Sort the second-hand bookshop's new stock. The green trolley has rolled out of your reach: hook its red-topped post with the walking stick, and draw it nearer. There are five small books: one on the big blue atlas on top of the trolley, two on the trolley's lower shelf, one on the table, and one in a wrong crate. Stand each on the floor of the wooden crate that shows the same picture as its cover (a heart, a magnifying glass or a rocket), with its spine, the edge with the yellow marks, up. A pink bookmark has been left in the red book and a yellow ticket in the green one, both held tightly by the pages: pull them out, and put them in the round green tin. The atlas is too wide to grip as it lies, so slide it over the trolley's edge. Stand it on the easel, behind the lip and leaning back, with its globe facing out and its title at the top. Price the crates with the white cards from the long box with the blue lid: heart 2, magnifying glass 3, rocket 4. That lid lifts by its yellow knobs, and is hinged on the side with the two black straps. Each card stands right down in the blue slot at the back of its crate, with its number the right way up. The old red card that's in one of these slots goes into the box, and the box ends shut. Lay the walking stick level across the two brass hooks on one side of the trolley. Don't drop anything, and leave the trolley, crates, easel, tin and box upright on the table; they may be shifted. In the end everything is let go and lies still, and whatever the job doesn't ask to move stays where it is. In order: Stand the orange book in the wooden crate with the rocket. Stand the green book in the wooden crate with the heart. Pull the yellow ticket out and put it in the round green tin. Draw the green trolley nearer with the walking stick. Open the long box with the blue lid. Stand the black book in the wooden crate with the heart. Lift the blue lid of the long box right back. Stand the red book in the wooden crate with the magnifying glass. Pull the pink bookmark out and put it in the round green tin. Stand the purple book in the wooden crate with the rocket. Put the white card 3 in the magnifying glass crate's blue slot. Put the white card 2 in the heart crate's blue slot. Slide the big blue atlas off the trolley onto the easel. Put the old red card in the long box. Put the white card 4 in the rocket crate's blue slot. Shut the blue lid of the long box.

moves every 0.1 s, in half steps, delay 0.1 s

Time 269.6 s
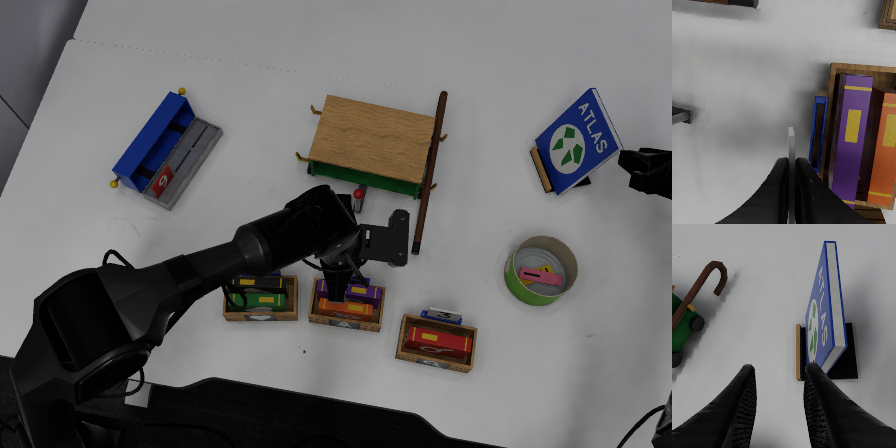C567 R600682352464563569593527525023 L504709322514598515493516402002

L502508477501510504498
L502508477501510504499
L502508479501510504499
L501508486501506504499
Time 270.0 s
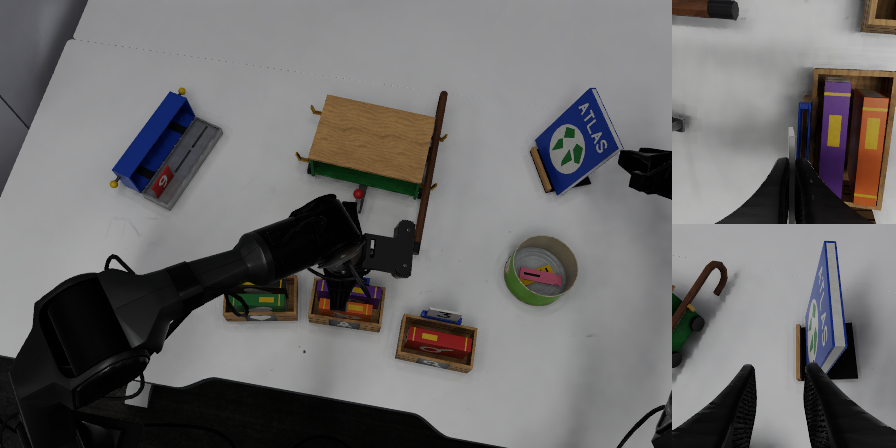C567 R600682352464563569593527525023 L505708320514598515489517402002

L498508490
L497508493
L495508493
L495508495
L495508495
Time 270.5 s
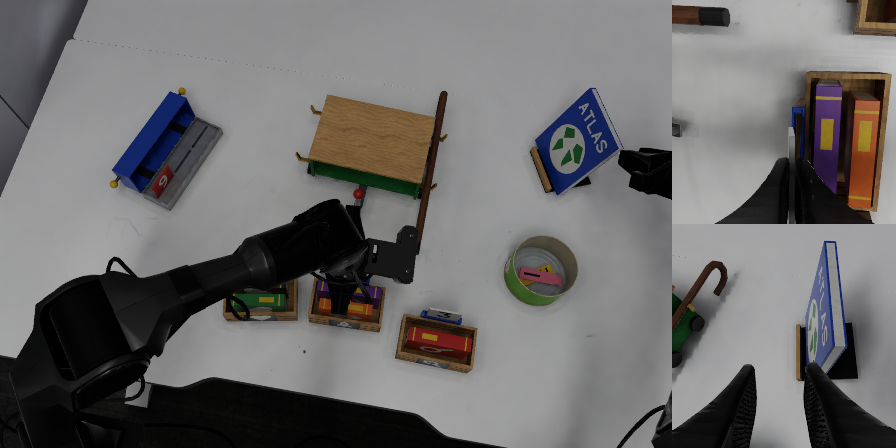C567 R600682352464563569593527525023 L505709319513598516487517402002

L497506496
L500504498
hold
hold
